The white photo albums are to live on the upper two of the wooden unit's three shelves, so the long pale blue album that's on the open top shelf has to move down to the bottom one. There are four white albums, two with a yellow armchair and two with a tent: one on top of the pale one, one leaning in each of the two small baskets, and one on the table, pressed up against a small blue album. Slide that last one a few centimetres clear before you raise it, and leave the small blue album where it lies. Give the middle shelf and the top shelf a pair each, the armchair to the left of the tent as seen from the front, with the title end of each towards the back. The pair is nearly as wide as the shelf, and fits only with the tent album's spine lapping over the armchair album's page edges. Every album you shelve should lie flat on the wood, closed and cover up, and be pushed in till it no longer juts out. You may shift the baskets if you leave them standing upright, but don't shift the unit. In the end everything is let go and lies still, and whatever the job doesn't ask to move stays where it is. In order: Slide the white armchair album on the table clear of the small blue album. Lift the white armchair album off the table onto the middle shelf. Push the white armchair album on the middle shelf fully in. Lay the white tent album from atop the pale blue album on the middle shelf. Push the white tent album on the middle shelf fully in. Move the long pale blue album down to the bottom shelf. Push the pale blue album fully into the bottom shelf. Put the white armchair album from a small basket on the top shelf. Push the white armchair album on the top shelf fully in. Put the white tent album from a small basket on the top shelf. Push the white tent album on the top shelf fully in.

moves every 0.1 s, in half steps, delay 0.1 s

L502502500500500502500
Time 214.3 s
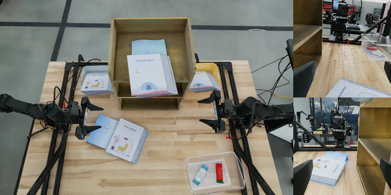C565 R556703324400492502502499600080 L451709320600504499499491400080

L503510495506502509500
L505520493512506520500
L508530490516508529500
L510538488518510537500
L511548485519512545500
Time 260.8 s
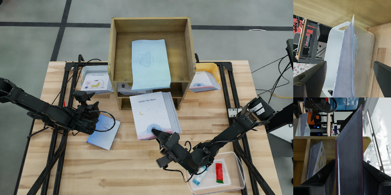C565 R505687300425496566503400497026 L436725352538539584517586452055

R501500504
hold
hold
hold
hold
R500496500
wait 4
R502514528502506500490
R505524556502510502490
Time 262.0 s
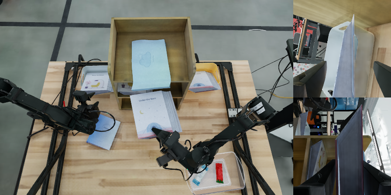C565 R505687301425496566503400497026 L436725352538539584517586452055

R507530566502510502490
R509530564502508500490
R509530564502508500490
R509530565502510500490
R511530565502510500490
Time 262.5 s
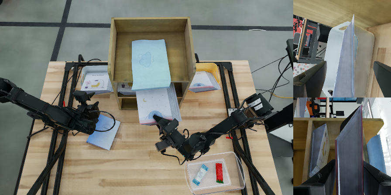C565 R507694317431494572504400496026 L436725352538539584517586452055

R512532567502508500490
R507524545
R509520543502506500490
R510522547502506502490
R511526555502508500490
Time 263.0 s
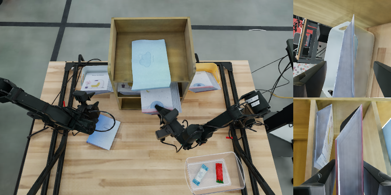C565 R510700331435493576504400495026 L436725352538539584517586452055

R512520547502506500490
R510518539502506500490
R509516535
R504508522
R505514513500502500490
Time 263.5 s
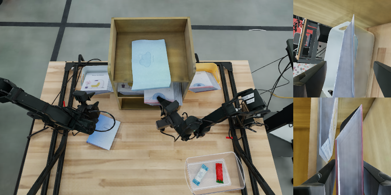C565 R512704342439492579503400493026 L436725352538539584517586452055

R505516513
R504514511
R503512505
R502514502
R502516500
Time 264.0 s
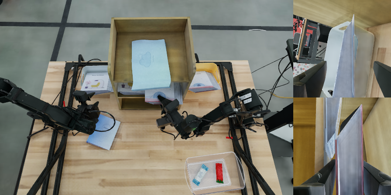C565 R513707344440492580504400493026 L436725352538539584517586452055

R502512500
R502510500
R502512500
R500514498
R500512502
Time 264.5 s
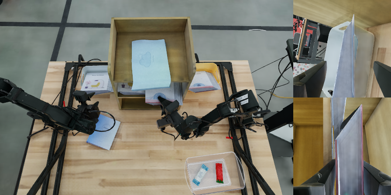C565 R513709344440492580504400493026 L436725352538539584517586452055

R500508502
hold
hold
hold
hold
hold
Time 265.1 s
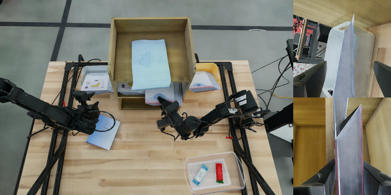C565 R513710344440492580504400493026 L436725352538539584517586452055

hold
hold
R500500500500502500530
R500500500500500500530
R500500480497500496526
R500500459493500493508
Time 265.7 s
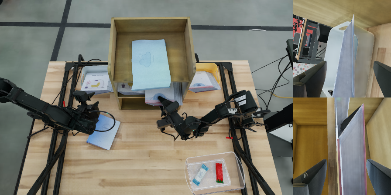C565 R513711343440493580503400493050 L436725352538539584517586452055

R499498445491500494500
R500500449491500494500
R506480470
R513464491
R517456503
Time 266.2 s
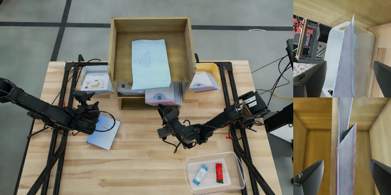C565 R514709333440500580499400499055 L436725352538539584517586452055

R517458503
R512474518
R504488532
R502498538
R502498538
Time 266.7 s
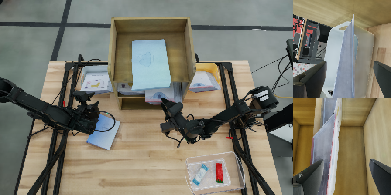C565 R517703338440500580499400499055 L436725352538539584517586452055

R501498535
R502498530
R501496524502500502500
R501498514
R502498512
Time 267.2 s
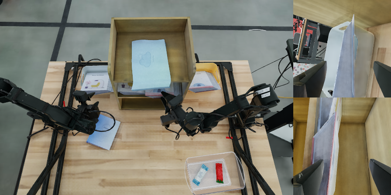C565 R517702345440500580499400499055 L436725352538539584517586452055

R500498510
R500498510
R500498512
R502498510
R500498510
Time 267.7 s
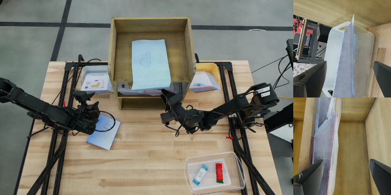C565 R517702348440500580499400499055 L436725352538539584517586452055

R500498510
R501500506
hold
hold
hold
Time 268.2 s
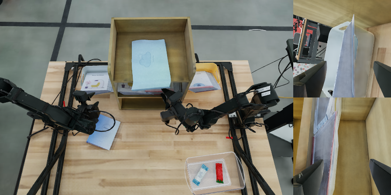C565 R517702350440500580499400499055 L436725352538539584517586452055

R500498488
R499496476
R498492462
R499494455
R493472446498500500500
R488452441
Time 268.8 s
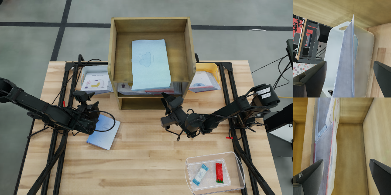C565 R517701342440499580500400499055 L436725352538539584517586452055

R485430446498502500500
R486424452
R488420470500504500500
R488424480500504502500
R490420492500508502500
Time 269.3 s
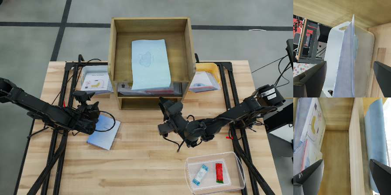C565 R513684330441500581499400499055 L436725352538539584517586452055

R491420496498508500500
R496448501
R500482500
hold
hold
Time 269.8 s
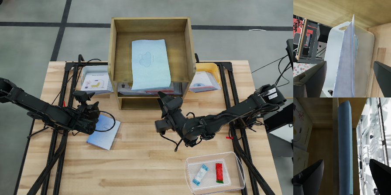C565 R512672330445500583500400500055 L436725352538539584517586452055

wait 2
R491498514
R481498528502498500500
R477498537
R477498537
R475498538502500502500
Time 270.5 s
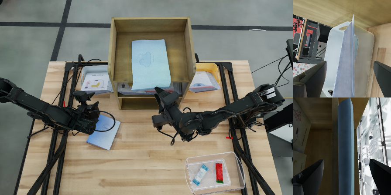C565 R508672335444500583499400499055 L436725352538539584517586452055

R477496535
R480496531
R482498524
R486498519
R489498517
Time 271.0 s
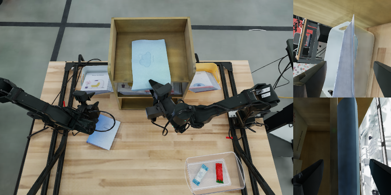C565 R503672343444499583500400498055 L436725352538539584517586452055

R493498507500500500460
R496498503500500500460
R500498500500500500460
R500500500500500500476
R500502500500500500478
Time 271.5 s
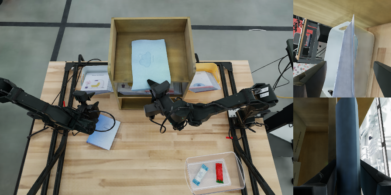C565 R502672345444499583500400499023 L436725352538539584517586452055

R500500500500500500478
R500502500500500500478
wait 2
R501486496
R502466491
R500460469500496502490
R500460451501494504490
R499468435499490504490
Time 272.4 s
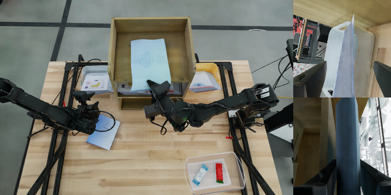C565 R501668341443499582500400498023 L436725352538539584517586452055

R500474429500488502490
R498484439500490500490
R498488439498490502490
R498488431498490502490
R500488429500490502490
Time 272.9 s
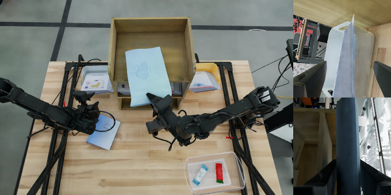C565 R501664324436498577500400498023 L436725352538539584517586452055

R499490427500488500490
R497496427498488500490
R498494439498490502490
R500498439498490502490
R499500433498490502490
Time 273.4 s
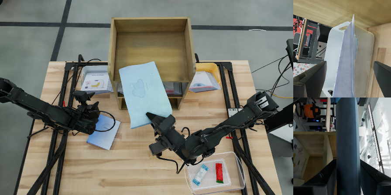C565 R500664307429498570500400498023 L436725352538539584517586452055

R499502443498492500490
R499508445496492503490
R501516443495492503490
R500514451496492503490
R499524457495492503490
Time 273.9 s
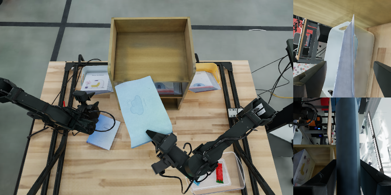C565 R500667291423499564500400499023 L436725352538539584517586452055

R496542460493494504490
R497536466495494503490
R498544478493496504490
R498556490489498504490
R498566490487498505490
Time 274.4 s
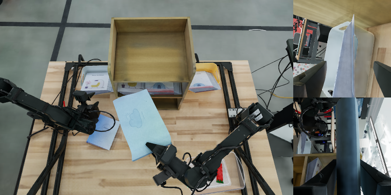C565 R499678284421501561502400504023 L436725352538539584517586452055

R497568495489500504490
R498568500489502504490
R497570505489502504490
R498570511489502504490
R497564515489502504490
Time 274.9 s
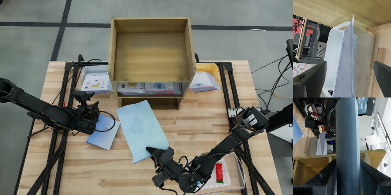C565 R499697284421505561505401514023 L436725352538539584517586452055

R497552515491502504490
R500534508493502504490
R500524512
R499520515496502501490
R499516516496504501490
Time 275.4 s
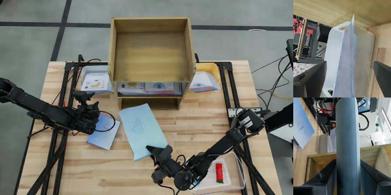C565 R499708288422507562506402519023 L436725352538539584517586452055

R500512510
R500510508
R500508508498502500490
R499506506
R499500504
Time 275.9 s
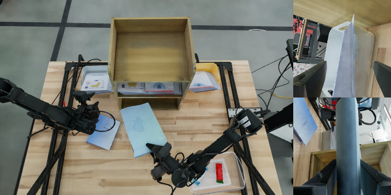C565 R499712291423509563506402521023 L436725352538539584517586452055

R497502507
R499502506498502502490
R499504504
hold
hold
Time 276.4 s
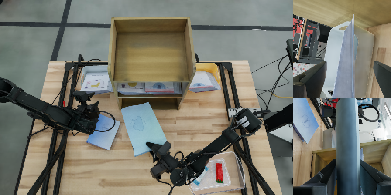C565 R499714292424509564506403521023 L436725352538539584517586452055

R500494498
R502496500
R500496500
hold
hold
R500496500
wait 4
R500512529500504498490
R501522555499510496490
R501522553499510496490
R502522549499508496490
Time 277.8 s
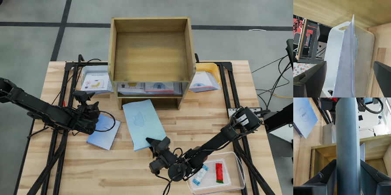C565 R499716298427510567507403522023 L436725352538539584517586452055

R501526557499508494490
R502522551499508494490
R505522552499508496490
R503528556499510496490
R502526561499510494490
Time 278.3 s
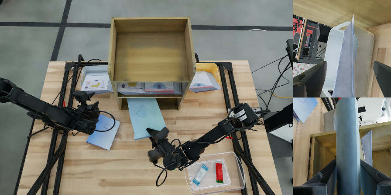C565 R500721311432513572505403523023 L436725352538539584517586452055

R506526560499510494490
R508528562497510495490
R505524554497510495490
R506522552497510495490
R508526560499510494490
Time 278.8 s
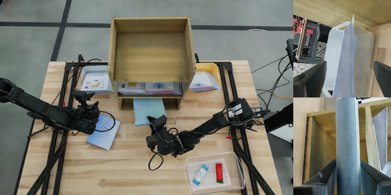C565 R501726326440518578503403525023 L436725352538539584517586452055

R506522550499508496490
R508522547499508496490
R508522549497508495490
R508526549497508495490
R505524536499506496490
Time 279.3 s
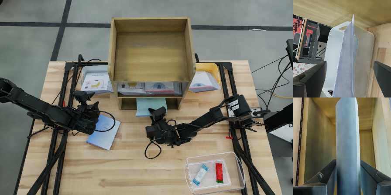C565 R503731339446522582501404526023 L436725352538539584517586452055

R502524520
R501524516
R502514508
R502508502
R502504500500500498514
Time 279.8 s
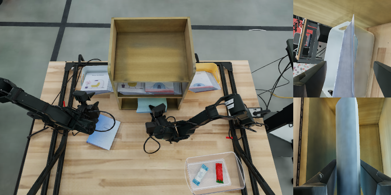C565 R504736343448522582501404527023 L436725352538539584517586452055

R500504500
R498508500494498493515
R496512501491498486505
R494512501489500484515
R495514503488500482513
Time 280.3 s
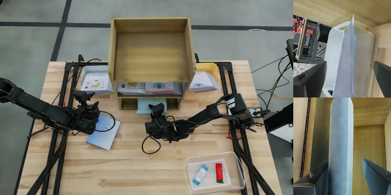C565 R503737343449529581494405530041 L436725352538539584517586452055

R493512504488500482520
R495514503488498482513
R495514503488498482520
R496516503488500482513
R495518495480502482512
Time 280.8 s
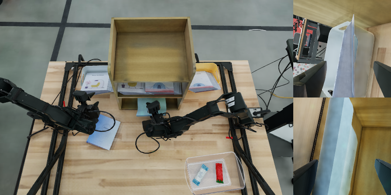C565 R502740344455544577481410540071 L436725352538539584517586452055

R495522485474504481505
R499518474479506486500
R499514467488506492500
R501510465495506497500
R502506471
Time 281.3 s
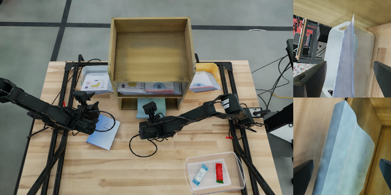C565 R501743338464560572474420553079 L436725352538539584517586452055

R503502477
R503502487
R502504489500502498500
R502504489
R502504487500504498500
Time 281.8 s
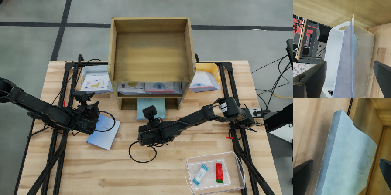C565 R501743334465560572474420554079 L436725352538539584517586452055

R502504489
R502504489
R502504491
R502504491
R501504494
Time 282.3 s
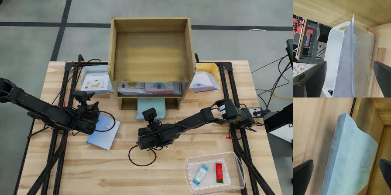C565 R501743331467560573475420554079 L436725352538539584517586452055

R502504500
R502506500
R502504502
R504504499
R502504502
R502502502
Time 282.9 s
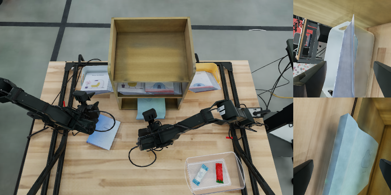C565 R502743331467560573475420554079 L436725352538539584517586452055

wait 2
R502494502509508506500
R506488507522516508500
R507482505529520510500
R507480507529520510500
R506486517522514510500
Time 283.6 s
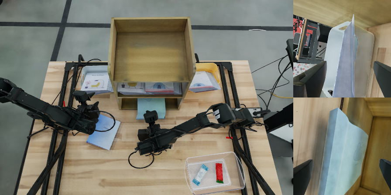C565 R503741332472547584484412544079 L436725352538539584517586452055

R503488526516510507500
R501494535509506502500
R500498539
R503498544
R503498544502500500500
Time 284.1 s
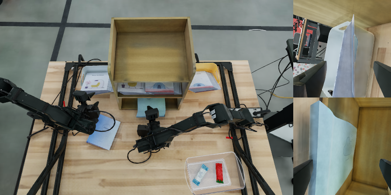C565 R503739339476537590491407536079 L436725352538539584517586452055

R502498540
R501502535502502500500
R502500528
R501500516
R503502516
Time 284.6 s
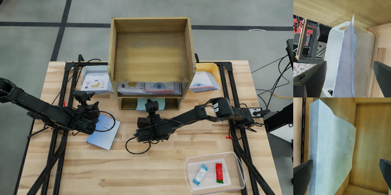C565 R503739347476536590491407535079 L436725352538539584517586452055

R501500514
R501500516
R500500512
R502500512
R502502512502502500500
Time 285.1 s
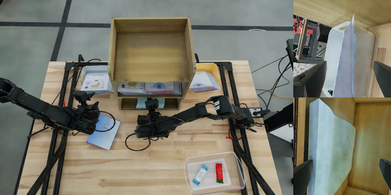C565 R503739350476536590491407535079 L436725352538539584517586452055

R502502512
R502500508
hold
hold
hold
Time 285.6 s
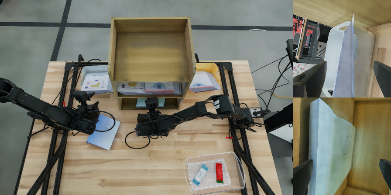C565 R503739352476536590491407535079 L436725352538539584517586452055

hold
R501500485500500500478
R499496474500500500478
R500494461498498502484
R501492455
R518490460498496500500
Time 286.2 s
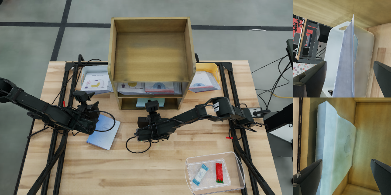C565 R504739347476536590491407535057 L436725352538539584517586452055

R536488464496494501500
R555486470496492501500
R564484473496490499500
R542490483496494501500
R542492487496494501500
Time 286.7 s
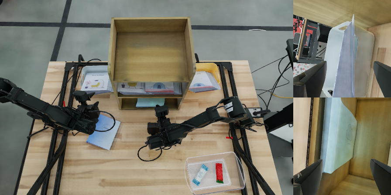C565 R515735339471539588488408537056 L436725352538539584517586452055

R557486488494494501500
R562486485494492499500
R563486487494492501500
R567486490496492501500
R571486490494490501500
